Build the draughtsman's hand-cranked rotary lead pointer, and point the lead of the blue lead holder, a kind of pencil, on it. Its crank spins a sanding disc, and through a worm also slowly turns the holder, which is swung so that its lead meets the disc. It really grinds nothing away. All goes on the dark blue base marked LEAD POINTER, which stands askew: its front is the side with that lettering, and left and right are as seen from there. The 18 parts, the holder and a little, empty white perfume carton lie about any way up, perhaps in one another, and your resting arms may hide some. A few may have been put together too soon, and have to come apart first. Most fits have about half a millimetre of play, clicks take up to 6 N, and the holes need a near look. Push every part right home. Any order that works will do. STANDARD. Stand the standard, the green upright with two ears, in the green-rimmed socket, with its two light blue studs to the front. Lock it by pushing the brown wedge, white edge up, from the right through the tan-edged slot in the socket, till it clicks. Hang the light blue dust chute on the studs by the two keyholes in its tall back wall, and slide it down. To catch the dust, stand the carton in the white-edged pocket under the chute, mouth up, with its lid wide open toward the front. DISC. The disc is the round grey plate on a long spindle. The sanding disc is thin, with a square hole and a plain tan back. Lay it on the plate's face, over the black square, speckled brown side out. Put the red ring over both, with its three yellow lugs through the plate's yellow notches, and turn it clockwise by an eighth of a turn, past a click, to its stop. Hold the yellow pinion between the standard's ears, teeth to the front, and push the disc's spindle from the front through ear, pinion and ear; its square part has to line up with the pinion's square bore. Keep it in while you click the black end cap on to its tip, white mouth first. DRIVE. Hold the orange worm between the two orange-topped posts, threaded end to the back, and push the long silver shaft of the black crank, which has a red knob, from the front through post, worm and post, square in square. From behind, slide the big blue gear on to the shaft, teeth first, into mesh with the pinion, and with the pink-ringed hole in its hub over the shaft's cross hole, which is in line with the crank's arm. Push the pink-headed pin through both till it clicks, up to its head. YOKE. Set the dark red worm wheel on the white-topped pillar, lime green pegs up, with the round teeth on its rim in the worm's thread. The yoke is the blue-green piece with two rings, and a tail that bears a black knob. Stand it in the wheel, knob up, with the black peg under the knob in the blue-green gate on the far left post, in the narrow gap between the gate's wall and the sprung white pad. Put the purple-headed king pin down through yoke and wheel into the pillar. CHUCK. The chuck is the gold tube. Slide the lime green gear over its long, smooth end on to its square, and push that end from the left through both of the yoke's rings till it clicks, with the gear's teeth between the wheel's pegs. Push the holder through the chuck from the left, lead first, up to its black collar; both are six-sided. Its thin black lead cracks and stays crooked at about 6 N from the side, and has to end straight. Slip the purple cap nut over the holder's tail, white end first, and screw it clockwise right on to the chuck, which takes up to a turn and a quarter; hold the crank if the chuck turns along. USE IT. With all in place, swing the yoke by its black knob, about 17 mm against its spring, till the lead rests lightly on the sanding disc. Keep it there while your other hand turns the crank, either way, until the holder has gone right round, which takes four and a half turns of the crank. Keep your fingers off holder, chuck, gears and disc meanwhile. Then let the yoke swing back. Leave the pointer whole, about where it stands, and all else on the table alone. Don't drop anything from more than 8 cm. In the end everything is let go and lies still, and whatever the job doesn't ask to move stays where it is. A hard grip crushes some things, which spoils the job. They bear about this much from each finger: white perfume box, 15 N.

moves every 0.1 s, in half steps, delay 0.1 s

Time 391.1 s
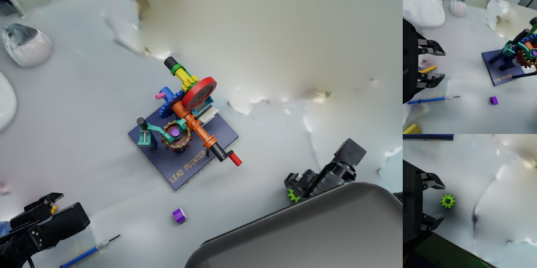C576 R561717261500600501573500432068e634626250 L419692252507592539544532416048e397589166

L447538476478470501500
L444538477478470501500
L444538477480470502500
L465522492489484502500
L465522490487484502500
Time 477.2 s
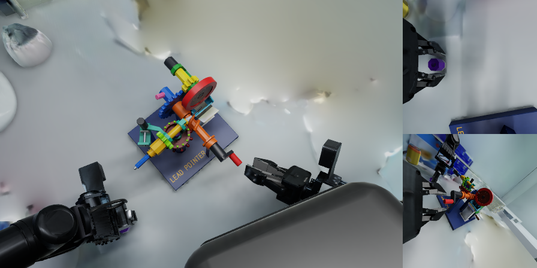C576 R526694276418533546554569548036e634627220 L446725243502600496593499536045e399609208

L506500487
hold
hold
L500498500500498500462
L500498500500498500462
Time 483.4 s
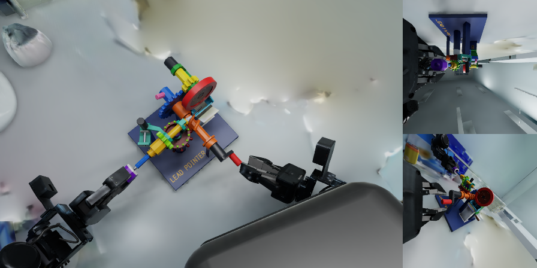C576 R523695277418533546554569548036e632630220 L458681271573497568497400499031e398610192

R492504506
R490506505
R490504505
R490504505
R490504505
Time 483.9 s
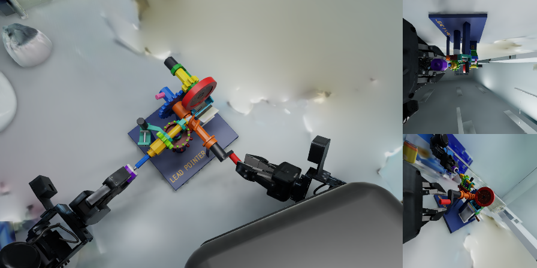C576 R521696278418533546554569548036e631632220 L458681271573497568497400499031e398610192

R490506505
R492506506
R492504506
R490504505
R490504505
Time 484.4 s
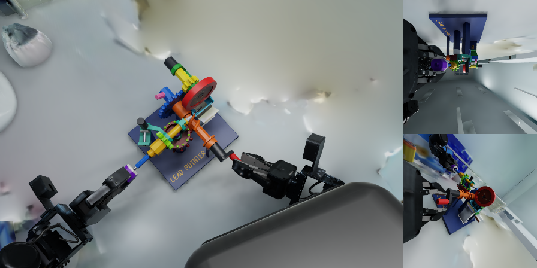C576 R519697280418533546554569548036e629634221 L458681271573497568497400499031e398610192

R490504503
R495504502
hold
hold
hold
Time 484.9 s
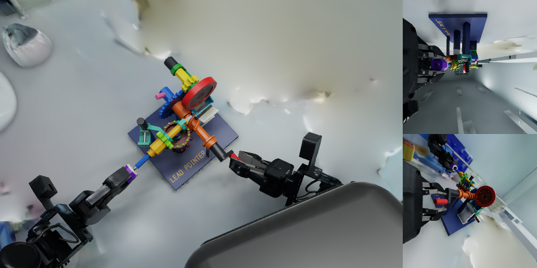C576 R518697281418533546554569548036e628635221 L458681271573497568497400498031e398610192

hold
R498500499500500500464
R500500500500500500464
R500500500500500500477
R500500500500500500485
R500500500500500500485
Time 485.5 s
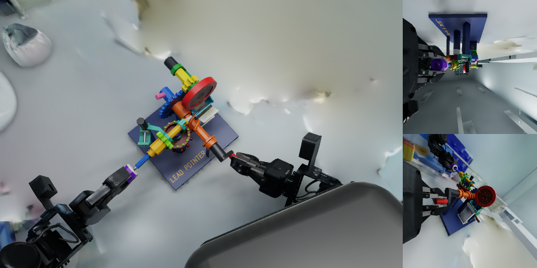C576 R517698280418533546555569548016e628635221 L458681271573497568497400498031e398611192

R500500500500500500485
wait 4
L502502501
L503502503
L507502504
L508502507
L510502508
L510500508
L509500505
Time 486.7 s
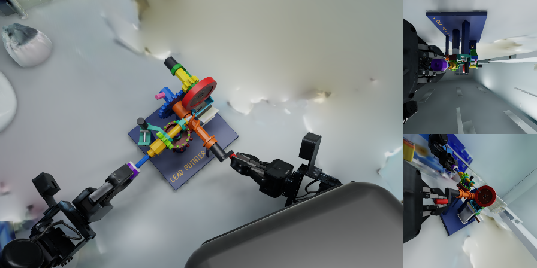C576 R517698280418533546555569548016e628635221 L459682273573497569498400498031e398611194

L509500505
L511500506
L511500506
L511500506
L511500506
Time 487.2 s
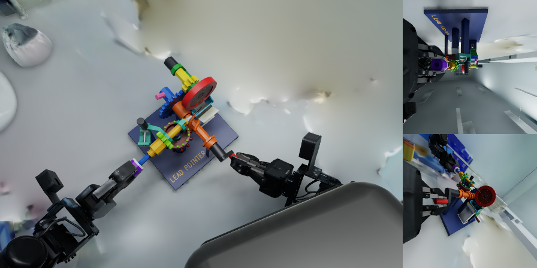C576 R517698280418533546555569548016e628635221 L461682274573497569498400498031e399612195

L511500506
L511500506
L511500506
L512500508
L510498508
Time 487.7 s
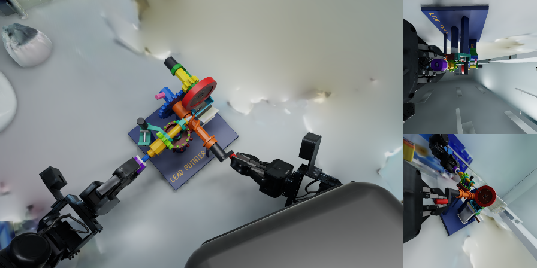C576 R517698280418533546555569548016e628635221 L463682276573497569498400498031e399613196

L511500506
L511500506
L510498508
L511500506
L511500506
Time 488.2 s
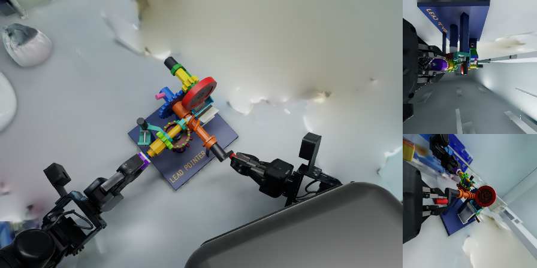C576 R517698280418533546555569548016e628635221 L465682278573497569498400498031e399613197

L511500506
L511500506
L510500508
L510500508
L509500505
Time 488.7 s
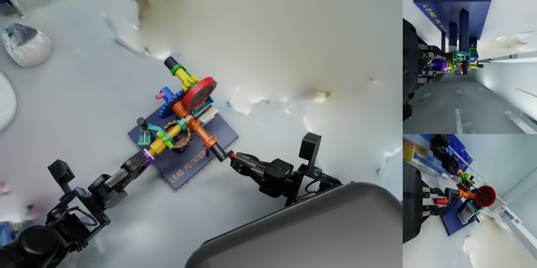C576 R517698280418533546555569548016e628635221 L467681279573497569497400498031e400614198

L500500500
hold
L501500498
hold
L502498501
L505498504
L503498503
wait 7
L502500501513500511490
L503498499524502523490
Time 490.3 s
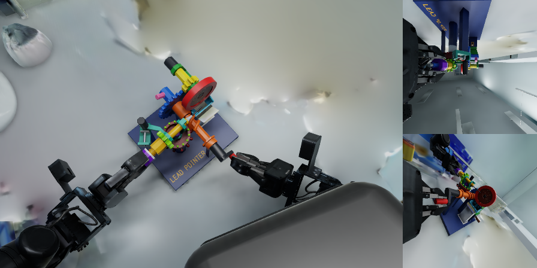C576 R517698280418533546555569548016e628635221 L467681280573497568499400496031e400614198

L501500498525500525490
L501500498525498525490
L503502497527498526490
L504502499527498526490
L506502502525498525490
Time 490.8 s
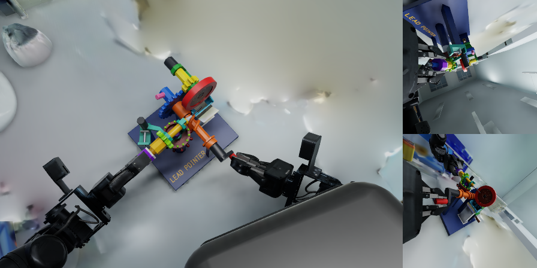C576 R517698280418533546555569548016e628635221 L467681280574498568526408469031e400615197

L508502503526500524490
L508502503528500524490
L504504501527498526490
L503504499525498525490e508516490
L501504498525498525490e508516490
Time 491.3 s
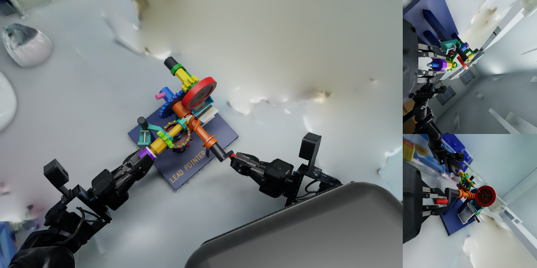C576 R517698280418533546555569548016e628635221 L468681280574498567544426449031e401617196

L498502499528498524490
L499502497528498524490
L500504500525498525490
L502506501525498525490
L506504502527498526490
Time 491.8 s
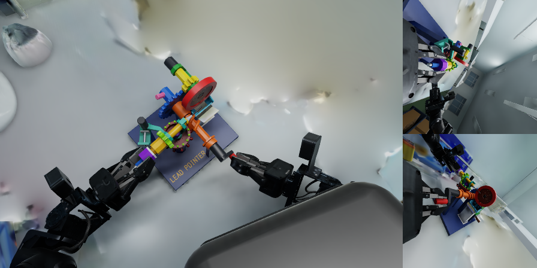C576 R517698280418533546555569548016e628635221 L468680280574498568559453434031e403621196

L504504501527498526490
L502504501527500526490
L500504500529500527490
L499504502532498530490
L499504502533498532490
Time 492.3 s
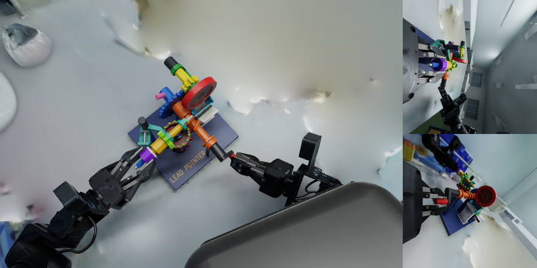C576 R517698280418533546555569548016e628635221 L469681280573498568568494427031e405624197

L499502502533498532490
L499502504534498531490e506510496
L499502504532498530490e504508493
L497502503530498529490
L497502501530498529490
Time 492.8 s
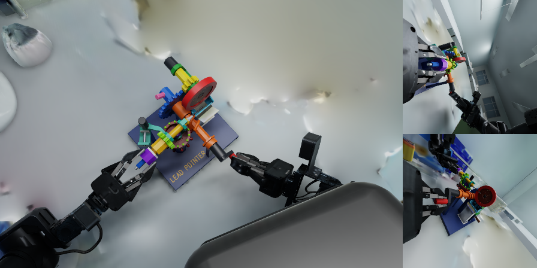C576 R517698280418533546555569548016e628635221 L469681280573499568565532431031e406625198

L497502501531498527490
L497500503529498527490
L497500503527498526490
L497500501527496526490
L497500501527496526490
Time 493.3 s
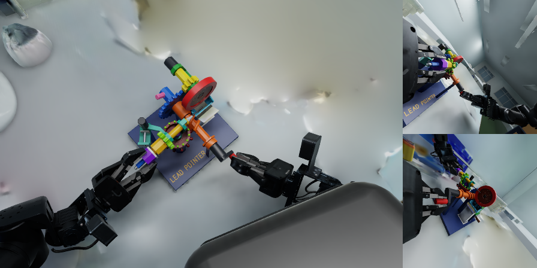C576 R517698280418533546555569548016e628635221 L469681280573498568553565445031e405624197

L497500501527498526490
L497500501527498526490
L497500501514498513490
hold
hold
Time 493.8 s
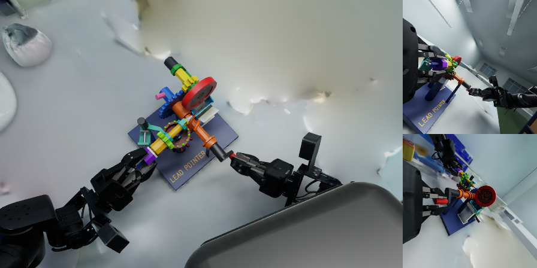C576 R517698280418533546555569548016e628635221 L469681280573499569540582460031e404622194

L500500500
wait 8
L500500500511500510490
L500500500524500523490
L500500500527500526490
L502498501527498526490
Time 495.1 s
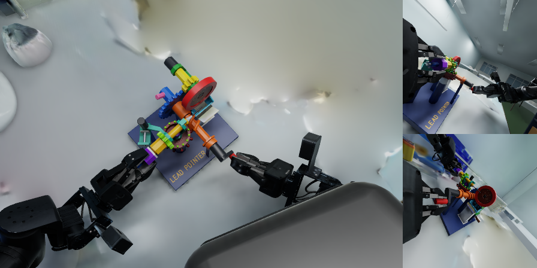C576 R517698280418533546555569548016e628635221 L469681280573499569528592472031e403621193

L502498501527498526490
L500498500528500524490
L500500500528500524490
L503500503527498526490
L504500501527498526490
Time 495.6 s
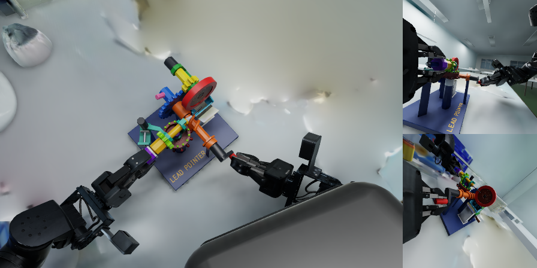C576 R518698280418533546555569548016e628635221 L469681280572498569505600498031e403621190

L502500501527500526490
L500500500529500527490
L500500500529498527490
L500500500527498526490
L501502498527498526490
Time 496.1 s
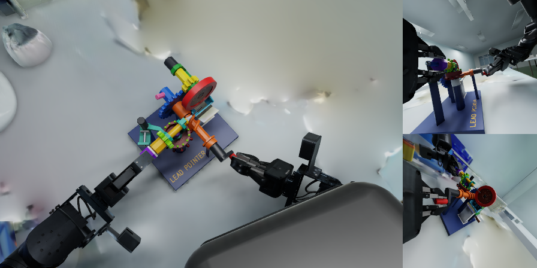C576 R518698280418533546555569548016e628635221 L469681281572497569480595524031e403621188

L501502498527498526490
L504502501527498526490
L509502505529500527490
L509502505529500527490
L505504504527498526490
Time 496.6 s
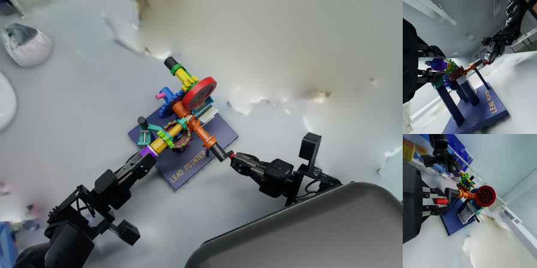C576 R518698280418533546555569548016e628635221 L469681281572497569460579546031e404623188

L503504503527498526490
L504504501527498526490
L502502501529498527490
L500504500529498527490
L500506500527498526490
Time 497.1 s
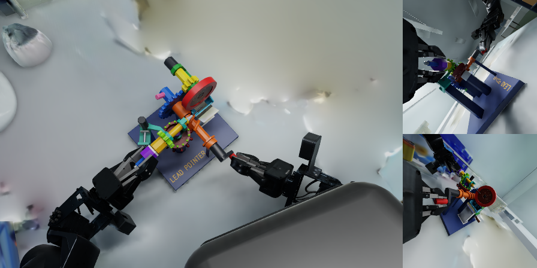C576 R518698280418533546555569548016e628635221 L469681281572496569442551563031e406626188

L504506501526498528490
L507504504528500529490
L505504504530500529490e515520501
L502504505530498529490e515520499
L501502504531496527490
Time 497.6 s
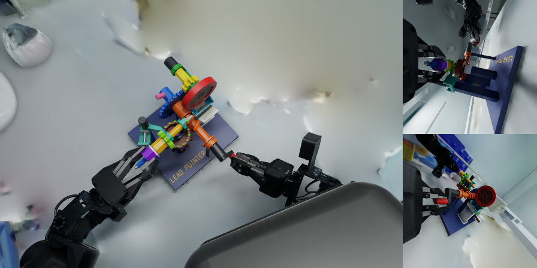C576 R518698280418533546555569548016e628635221 L469681281573497569432515572031e408629189

L501502503533498528490
L499502502532498530490
L499502504532498530490
L499502504519500517490
L498502506505500504490
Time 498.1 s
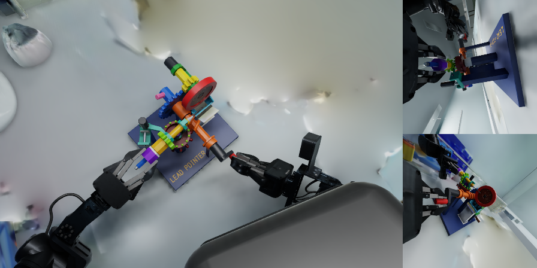C576 R518698280418533546555569548016e628635221 L469681281573496568433476570031e410632190

L501502504
L502502505
L500500500
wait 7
L500500500500500500514
L500500500500500500511
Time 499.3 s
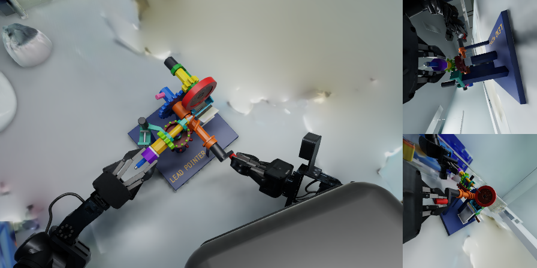C576 R518698280418533546555569548016e628635221 L469681281573496568433475570031e411632190

L500500500500500500508
hold
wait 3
L499502502
L499502504
L501502504477500480500
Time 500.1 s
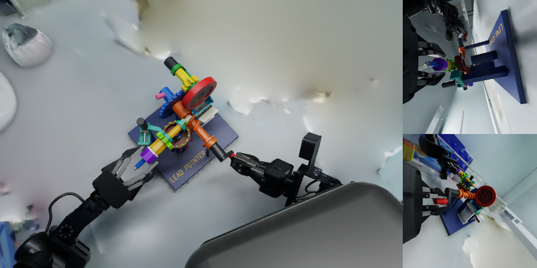C576 R518698280418533546555569548016e628635221 L469681281573496569433475570040e411632190

L501500503457502460500
L506500494453504457500
L506500494455504457500
L506498496457504460500
L506498496459502461500
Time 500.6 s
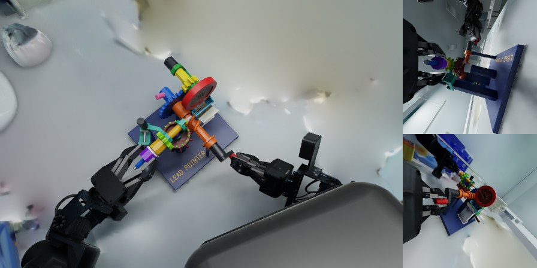C576 R518698280418533546555569548016e628635221 L469682282572497569433526570040e408629188

L503494497460502461500
L505496498459504461500
L502496501460504461500
L502494501460502461500
L500494500460502461500
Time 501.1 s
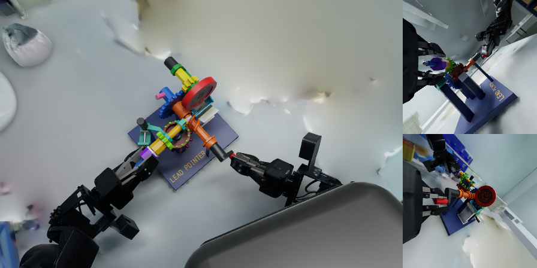C576 R518698280418533546555569548016e628635221 L469682281572498569453572551040e405625187

L500494500462502462500
L499494504462502464500
L499494504460502461500
L497494503480502478500
L497498503
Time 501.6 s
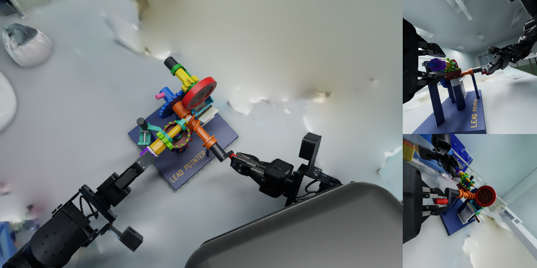C576 R518698280418533546555569548016e628635221 L470681281572498569484596521040e403622188

hold
hold
hold
L497500501500500500467
L499498502500500500467
L499498502500498500476
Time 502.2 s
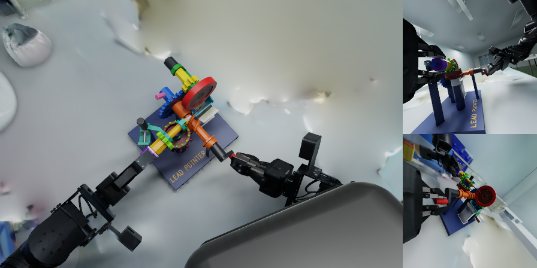C576 R518698280418533546555569548016e628635221 L469681281572498569484597520033e403622189

L500498500500498500476
L501500498500500500476
hold
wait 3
L500498500511500512490
L504498501523498525490
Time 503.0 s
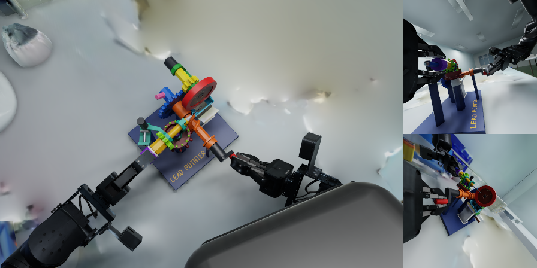C576 R518698280418533546555569548016e628635221 L469681281572498569482596522033e403622188

L508498503526498528490
L506500502527498526490
L506498502530500525490
L506500500530500525490
L504500501529498527490
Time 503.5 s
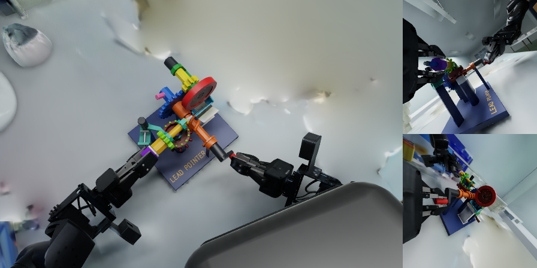C576 R518698280418533546555569548016e628635221 L470681281572498569457577547033e404623187

L503500503529498527490
L500500500500500500490
L500500500500500500490
L502498501508500509490
hold
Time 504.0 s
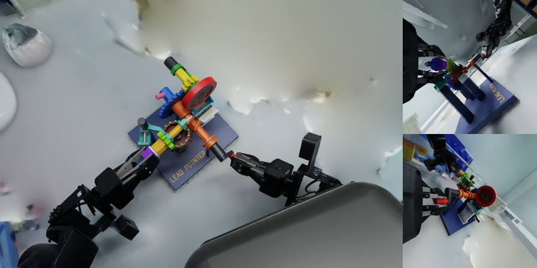C576 R518698280418533546555569548016e628635221 L470681281573499569450568554033e405624187

hold
hold
L500500500500500500514
L500500500500500500510
L502500501500500500508
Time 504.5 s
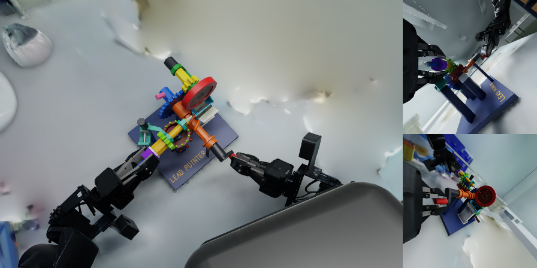C576 R517698280418533546555569548016e628635221 L470681281572499569449567554038e405624187

hold
hold
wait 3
L487500487
L476500477
L469504474
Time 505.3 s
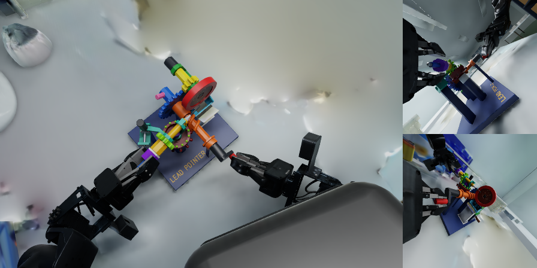C576 R517698280418533546555569548016e628635221 L468680279573498569450567555042e405623186

L474504476
L479504480
L487504487
L489502490
L489502490
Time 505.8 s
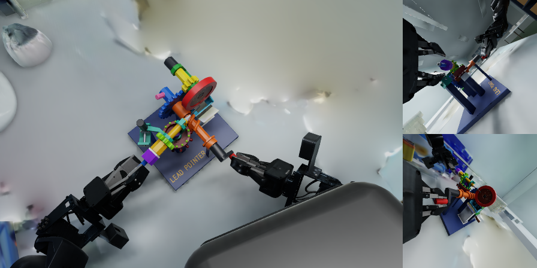C576 R517698280418533546555569548016e628635221 L464681276573498569450567555042e403621183

L487502487
L489502488
L489504490
L491502490
L491504490
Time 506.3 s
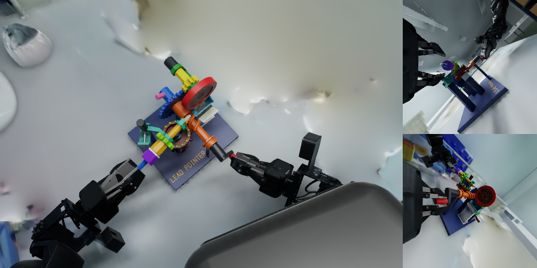C576 R517698280418533546555569548016e628635221 L462680274573498569450567555042e403620182

L492504493
L495504496
L496502499
L496502499
L496504499
L496502499
hold
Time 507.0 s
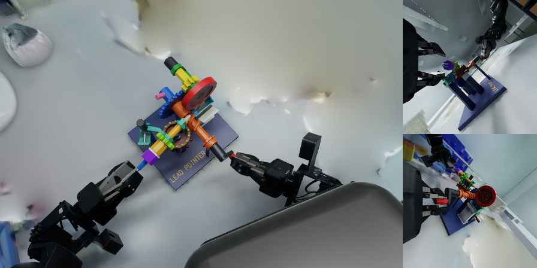C576 R517698280418533546555569548016e628635221 L461681273573498569450567555042e403619182

hold
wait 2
L500490506503506503494
L499480510508510509494
L494464523513516517495
L492454529514522520500
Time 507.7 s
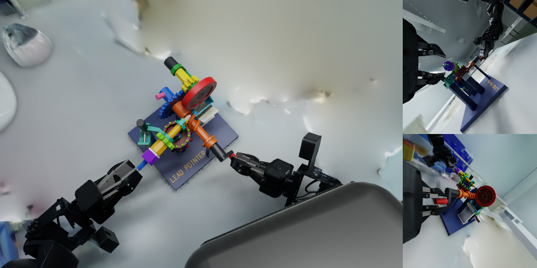C576 R518698280418533546555569548016e628635221 L461679273576500565450563559037e402618183

L490448535516524520500
L491452533518524523500
L493458533518524521500
L491464533518524521500
L490474535518524523500
